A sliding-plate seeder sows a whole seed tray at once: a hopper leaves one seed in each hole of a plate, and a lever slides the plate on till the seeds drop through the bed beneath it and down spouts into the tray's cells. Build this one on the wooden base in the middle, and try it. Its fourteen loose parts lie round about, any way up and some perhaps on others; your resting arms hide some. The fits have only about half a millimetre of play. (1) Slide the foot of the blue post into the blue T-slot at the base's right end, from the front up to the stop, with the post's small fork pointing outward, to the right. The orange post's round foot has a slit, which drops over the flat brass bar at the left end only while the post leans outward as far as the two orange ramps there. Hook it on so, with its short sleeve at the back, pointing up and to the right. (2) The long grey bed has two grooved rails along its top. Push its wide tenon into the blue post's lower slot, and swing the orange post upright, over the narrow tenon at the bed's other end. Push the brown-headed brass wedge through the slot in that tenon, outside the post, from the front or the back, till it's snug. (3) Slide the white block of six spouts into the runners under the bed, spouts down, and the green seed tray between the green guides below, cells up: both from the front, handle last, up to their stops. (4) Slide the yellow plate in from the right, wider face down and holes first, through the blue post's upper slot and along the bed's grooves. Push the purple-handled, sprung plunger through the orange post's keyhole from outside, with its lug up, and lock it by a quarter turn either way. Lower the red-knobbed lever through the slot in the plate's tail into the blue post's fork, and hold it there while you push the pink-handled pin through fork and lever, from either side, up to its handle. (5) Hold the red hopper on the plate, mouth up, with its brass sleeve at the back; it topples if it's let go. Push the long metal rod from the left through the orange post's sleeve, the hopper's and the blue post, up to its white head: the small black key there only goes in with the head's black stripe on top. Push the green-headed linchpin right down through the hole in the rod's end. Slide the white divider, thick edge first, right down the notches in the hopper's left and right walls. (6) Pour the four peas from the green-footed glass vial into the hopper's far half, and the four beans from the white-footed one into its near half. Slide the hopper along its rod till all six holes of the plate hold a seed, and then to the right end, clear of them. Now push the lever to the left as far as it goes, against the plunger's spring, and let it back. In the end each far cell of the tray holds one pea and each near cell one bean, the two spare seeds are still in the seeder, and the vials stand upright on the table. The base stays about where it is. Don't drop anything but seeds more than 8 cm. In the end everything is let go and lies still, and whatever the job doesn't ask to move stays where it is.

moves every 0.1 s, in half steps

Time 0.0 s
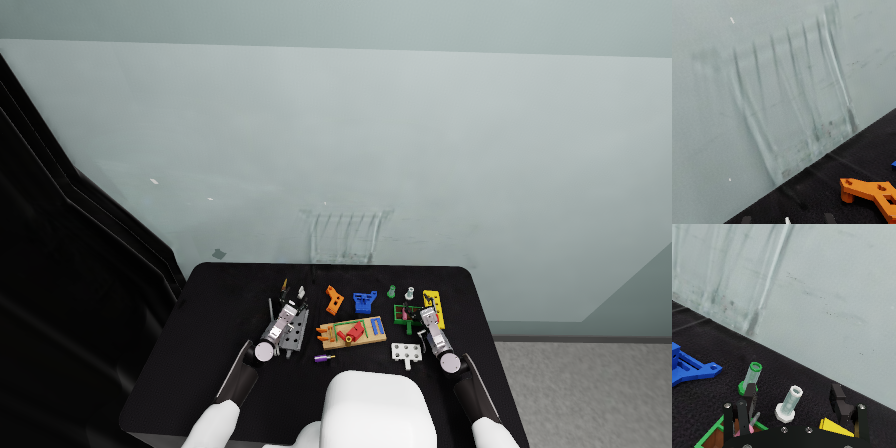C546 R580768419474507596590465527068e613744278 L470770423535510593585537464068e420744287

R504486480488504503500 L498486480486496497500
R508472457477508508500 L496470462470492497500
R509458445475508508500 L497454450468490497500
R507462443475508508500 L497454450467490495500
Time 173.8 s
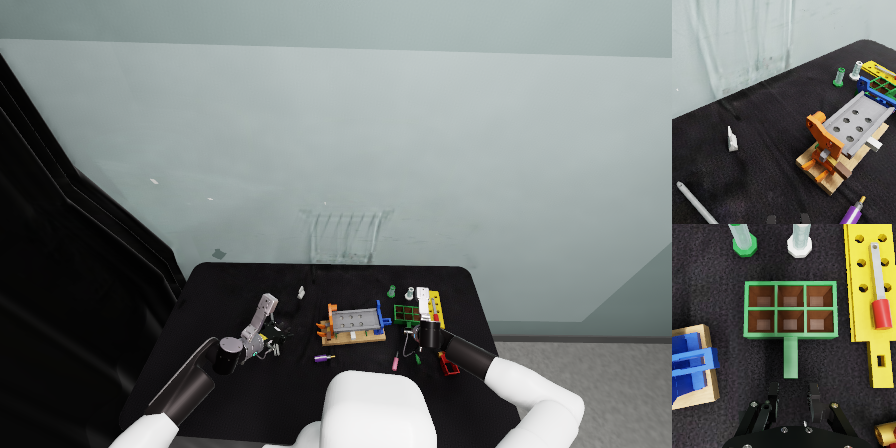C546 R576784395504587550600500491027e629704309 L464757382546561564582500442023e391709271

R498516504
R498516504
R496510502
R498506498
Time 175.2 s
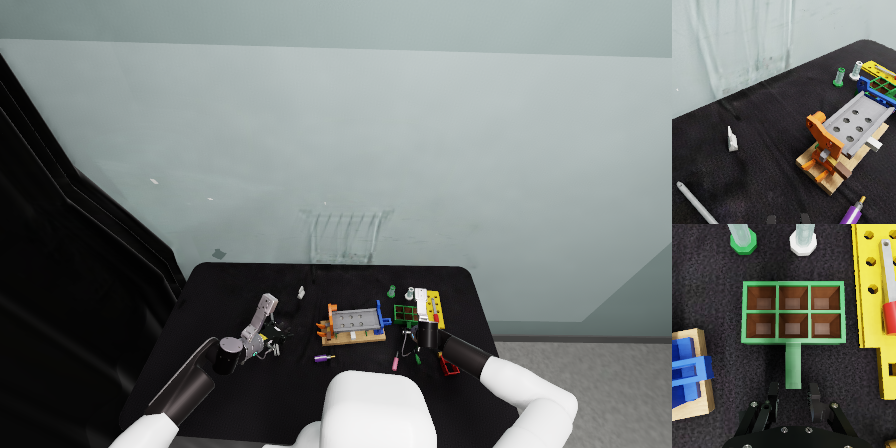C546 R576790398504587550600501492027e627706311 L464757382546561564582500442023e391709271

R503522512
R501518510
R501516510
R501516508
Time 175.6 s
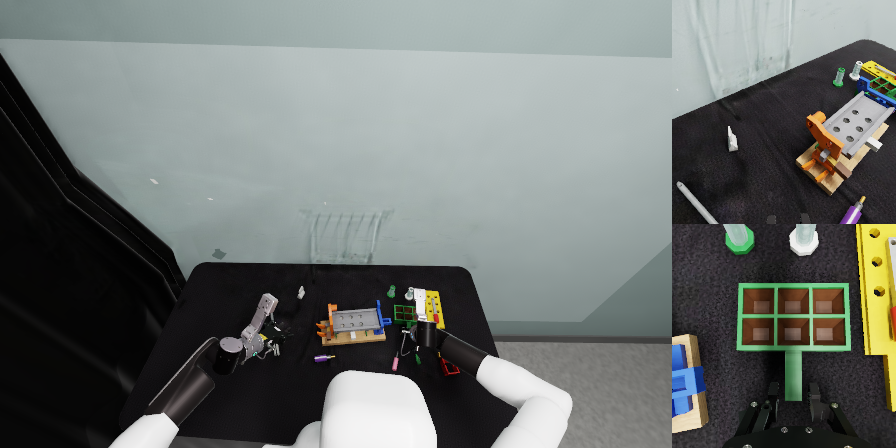C546 R576793400504587550600501492027e625708312 L464757382546561564582500442023e391709271

R501514508
R501514508
R501510506
R500506504500500500473
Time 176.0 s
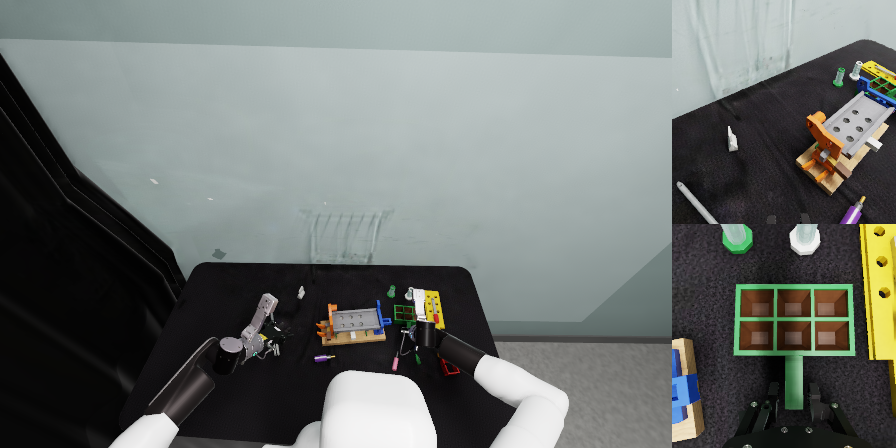C546 R576795401504587550600500492027e624709313 L464757382546561564582500442023e391709271

R500502502500500500473
R500502502500500500484
R500502500500500500485
R500502500500500500485
R500500500500500500485
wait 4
R502478498
R504454496
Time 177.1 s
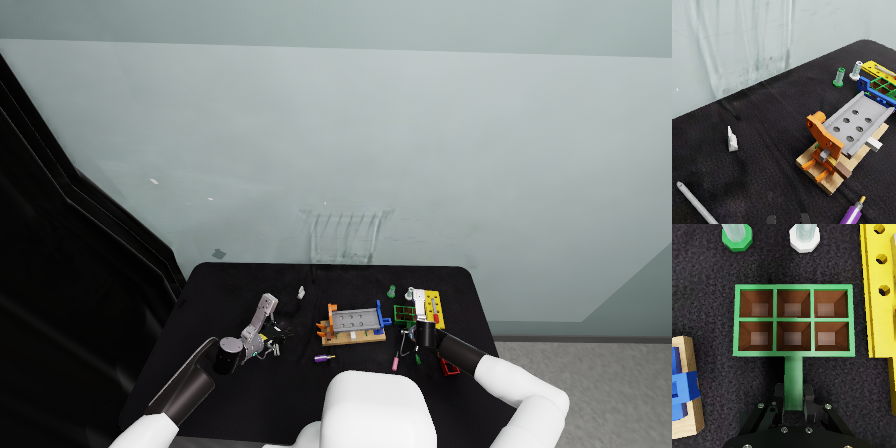C546 R576794400504587549600500492016e625708312 L464757382546561564582500442023e391709271

R520442482
R533446467502496500490
R542458458
R534466451502496500490
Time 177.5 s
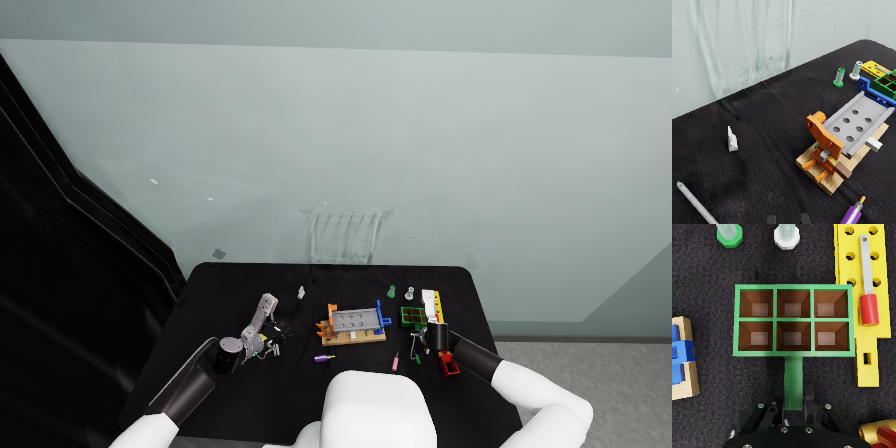C546 R582786393503587549600500494016e632703305 L464757382546561564582500442023e391709271

R529472441502494500490
R524480437
R502488438500496500490
R476490438502494502490
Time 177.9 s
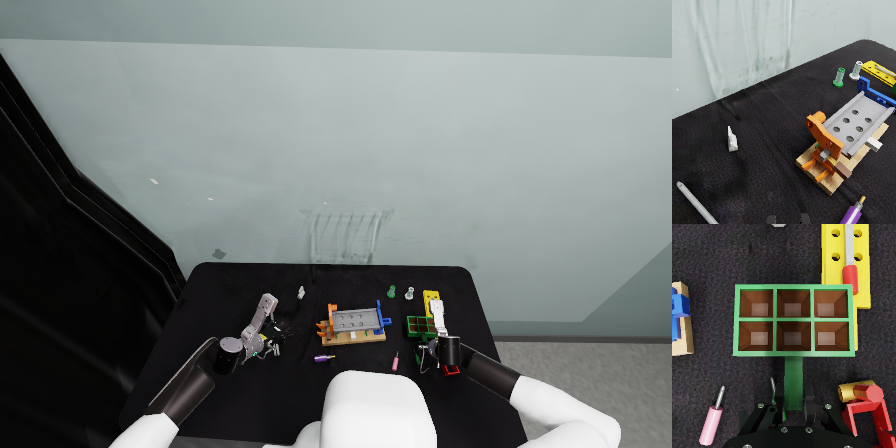C546 R584782381501587550600500497016e638699296 L464757382546561564582500442023e391709271

R464492439500494502490
R460496441500496500490
R451496446500494500490
R445498447500494502490
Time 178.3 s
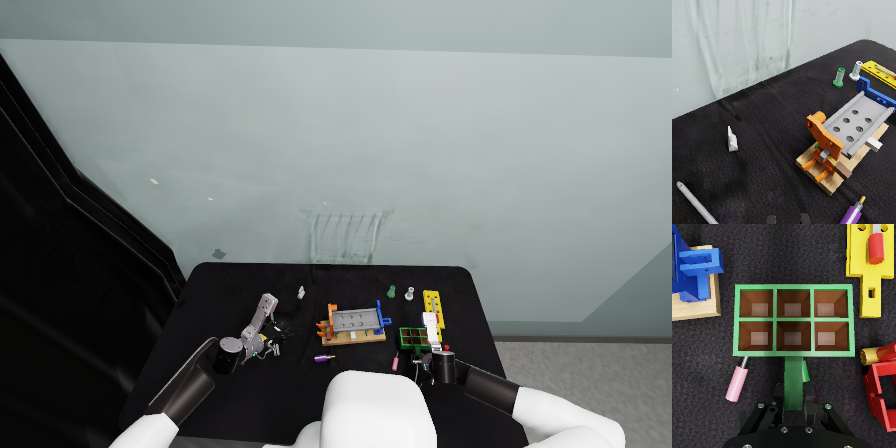C546 R576782370499587550600501500016e639699294 L464757382546561564582500442023e391709271

R441498453500494502490e492524503
R435502454500494500490e487530511
R434502458500494502490
R429504469500492502490
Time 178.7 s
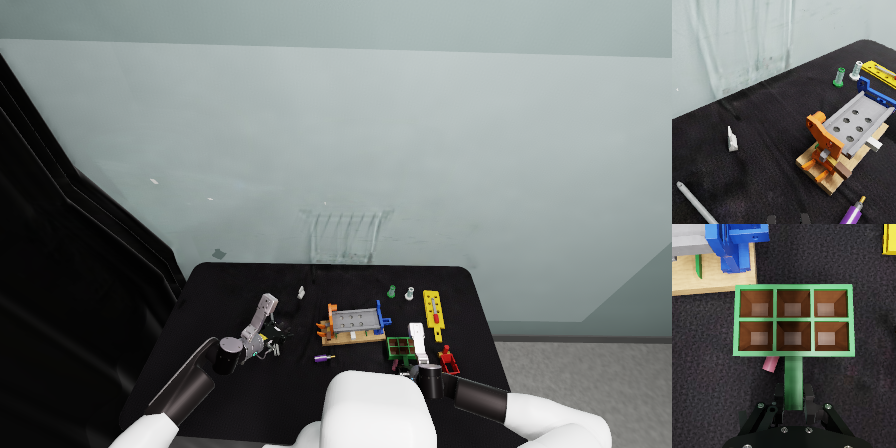C546 R564783361498587550600501503016e636704297 L464757382546561564582500442023e391709271

R426504479500492502490
R422504483500494502490
R425506491500494502490
R423510497500494502490
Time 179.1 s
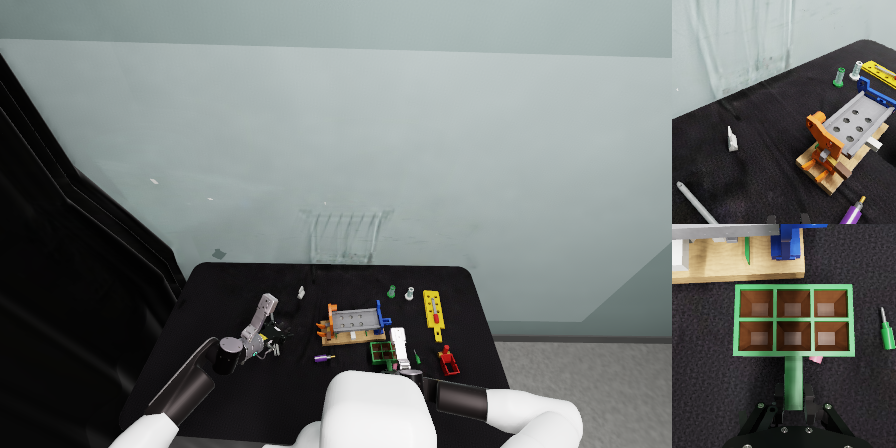C546 R550784358495587549600501507016e629711305 L464757382546561564582500442023e391709271

R428510503502494502490
R424510501502494502490e445518555
R426510503500496500490e441512558
R430504507502494500490
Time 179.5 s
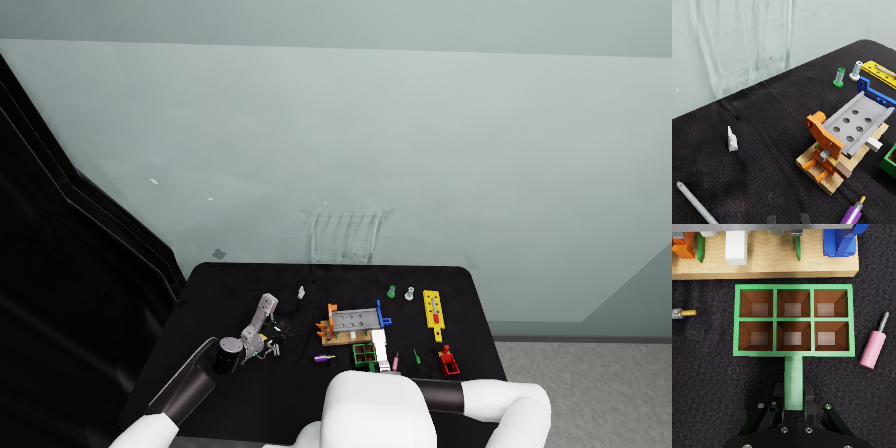C546 R535787358493587549599502511016e618716315 L464757382546561564582500442023e391709271

R441502514
R453504514
R463504514e461490536
R471502511e467480535
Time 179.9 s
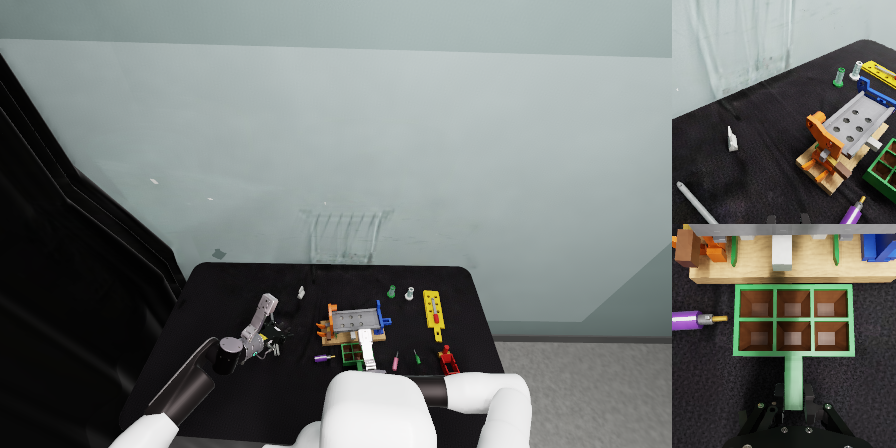C546 R527789360492587549599502511016e610717320 L464757382546561564582500442023e391709271

R484498520
R492498523
R496500520
R496498520e488470523
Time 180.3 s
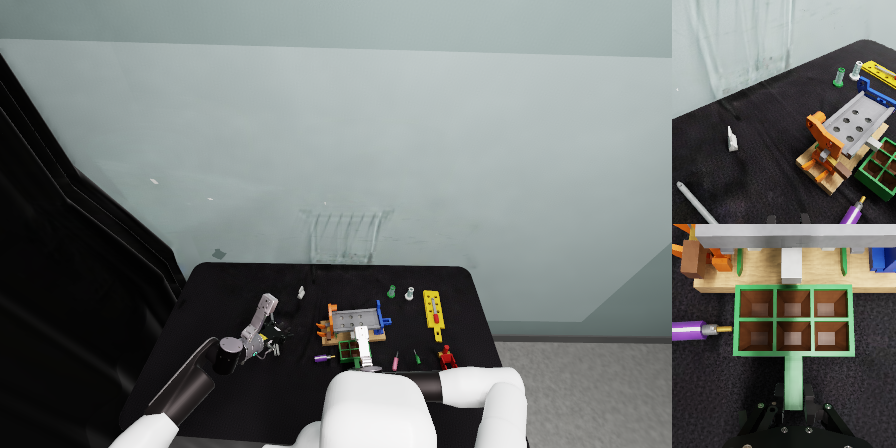C546 R525790362492587549599502512016e608715323 L464757382546561564582500442023e391709271

R495496515e488464525
R500492522
R498496518
R499498514
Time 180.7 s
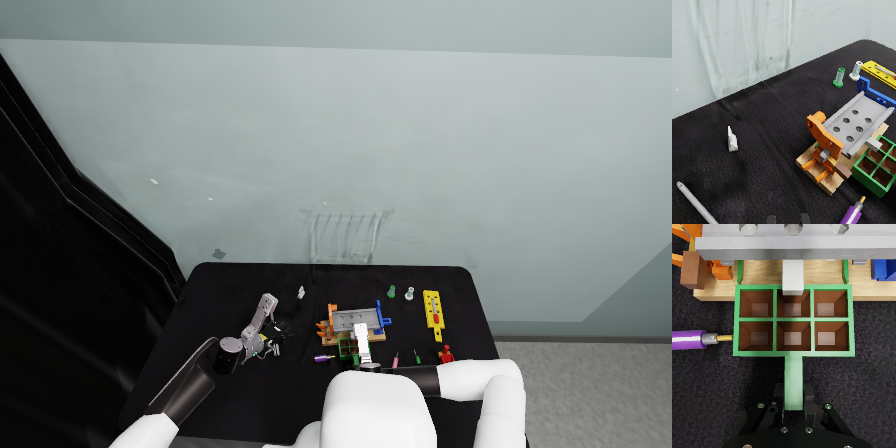C546 R524790365492587549599502512016e606711326 L464757382546561564582500442023e391709271

R499496508e491478513
R499496506e493478513
R501496506
R500496504
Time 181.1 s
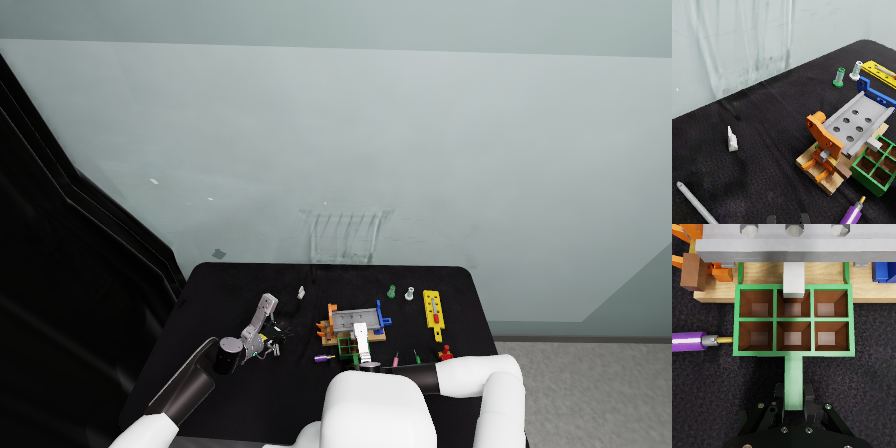C546 R524790365492587549599502512016e606709328 L464757382546561564582500442023e391709271

R500496504
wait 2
R499500510
R500502518
R500502516
